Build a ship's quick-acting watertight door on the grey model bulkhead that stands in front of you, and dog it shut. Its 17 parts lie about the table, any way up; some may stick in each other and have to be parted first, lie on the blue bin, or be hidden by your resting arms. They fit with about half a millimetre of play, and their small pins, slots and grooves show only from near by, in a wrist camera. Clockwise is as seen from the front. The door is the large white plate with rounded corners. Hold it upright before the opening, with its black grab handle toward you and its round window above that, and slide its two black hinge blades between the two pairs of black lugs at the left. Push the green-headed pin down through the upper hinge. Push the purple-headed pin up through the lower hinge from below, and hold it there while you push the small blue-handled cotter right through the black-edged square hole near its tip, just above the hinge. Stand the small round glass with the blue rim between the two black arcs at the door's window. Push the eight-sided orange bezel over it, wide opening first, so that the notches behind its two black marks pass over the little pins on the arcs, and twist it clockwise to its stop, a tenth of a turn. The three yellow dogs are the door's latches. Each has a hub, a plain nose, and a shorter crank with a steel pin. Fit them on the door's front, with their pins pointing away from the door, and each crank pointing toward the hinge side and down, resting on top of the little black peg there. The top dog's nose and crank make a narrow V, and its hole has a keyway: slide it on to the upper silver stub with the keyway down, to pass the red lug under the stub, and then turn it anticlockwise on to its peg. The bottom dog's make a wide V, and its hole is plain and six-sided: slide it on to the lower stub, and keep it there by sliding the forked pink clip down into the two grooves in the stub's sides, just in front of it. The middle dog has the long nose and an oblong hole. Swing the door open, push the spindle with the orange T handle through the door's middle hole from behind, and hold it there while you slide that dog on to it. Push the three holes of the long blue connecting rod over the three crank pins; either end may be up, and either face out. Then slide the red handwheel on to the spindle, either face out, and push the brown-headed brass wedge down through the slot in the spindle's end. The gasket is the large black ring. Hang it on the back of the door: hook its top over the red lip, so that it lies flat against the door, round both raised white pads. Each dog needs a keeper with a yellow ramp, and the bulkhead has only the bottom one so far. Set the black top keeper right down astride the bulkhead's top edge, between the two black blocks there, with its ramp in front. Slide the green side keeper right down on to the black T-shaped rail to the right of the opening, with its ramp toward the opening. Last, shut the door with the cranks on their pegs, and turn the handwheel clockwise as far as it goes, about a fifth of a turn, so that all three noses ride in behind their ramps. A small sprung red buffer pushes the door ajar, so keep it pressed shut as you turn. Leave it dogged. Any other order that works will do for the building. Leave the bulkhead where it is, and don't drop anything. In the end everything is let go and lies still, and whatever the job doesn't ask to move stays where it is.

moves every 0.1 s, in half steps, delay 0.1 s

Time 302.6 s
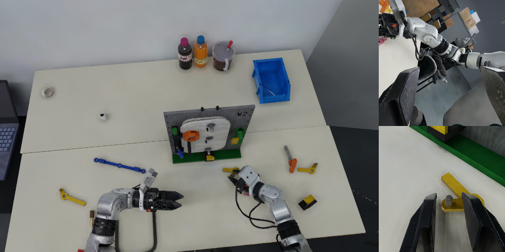C564 R532754328433550555564500577025e571719258 L492712296600497494495416446061e438707258

R498500500500500500476
R498498500500500500490
R500498500500500500495
R500500500500500500495
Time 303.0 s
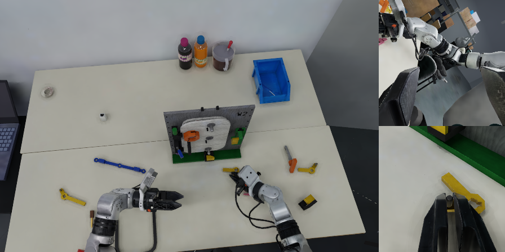C564 R531754328433550555564500577007e571719258 L492712296600497494495416446061e438707258

R500500500500500500495
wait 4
R500482500
R500462500
R497454494500504500495
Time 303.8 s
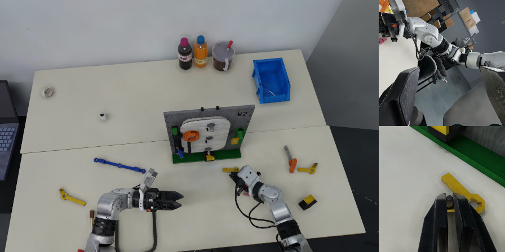C564 R531753328433551555563499577007e572719258 L492712296600497494495416446061e438707258

R495456488500510500495
R486474473500520502495
R483488460500528502495
R478494456500534502495
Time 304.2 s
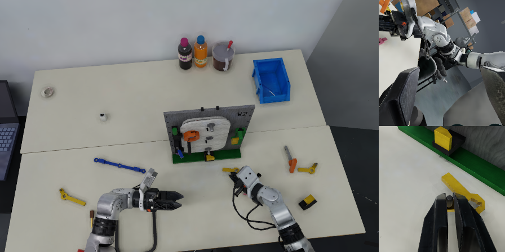C564 R530747325438551560569499572007e573719255 L492712296600497494495416446061e438707258

R478492456500534502495
R478494456500534500495
R480496454500534500495
R480496454500532500495
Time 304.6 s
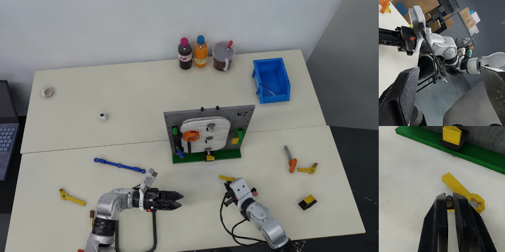C564 R526746318452550572583499556007e570725246 L492712296600497494495416446061e438707258

R482500458500528500495
R485502465500522498495
R488504475498512498495
R492512481498506498495
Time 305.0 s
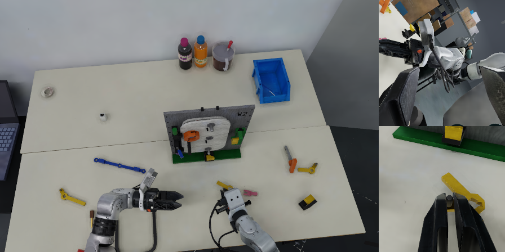C564 R522746312464549579591500542007e564729240 L492712296600497494495416446061e438707258

R493518485
R493522487498502500495
R495524490
R495526490498504502495
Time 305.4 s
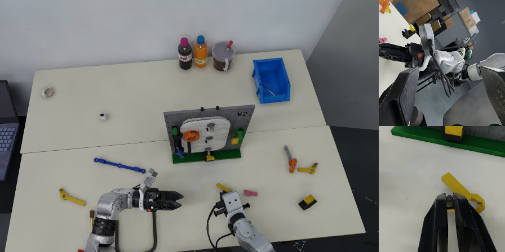C564 R522748310467550580592499539007e563730238 L492712296600497494495416446061e438707258

R493524489
R493518489
R495512492
R495508492
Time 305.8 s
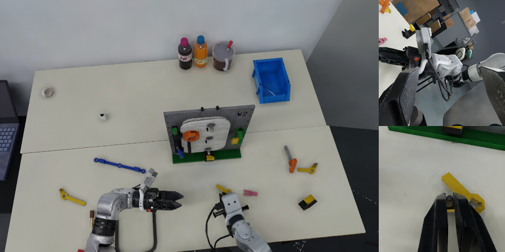C564 R522750310468549581593499538007e562730236 L492712296600497494495416446061e438707258

R495508492
R495508492
R495508492
R497506494
R496504496
